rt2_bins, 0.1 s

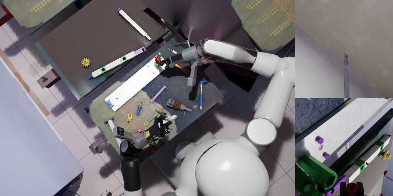R 494 -160 103, 39 66 -64, 14 64 75, 14. L 267 10 318, -1 -77 64, -74 43 51, 14. Camera 329 67 1302, 6 -5 -100, -63 -77 0

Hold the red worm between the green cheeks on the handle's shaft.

0 128 126 128 127 127 129 255 128 128 128 128 128 128 255
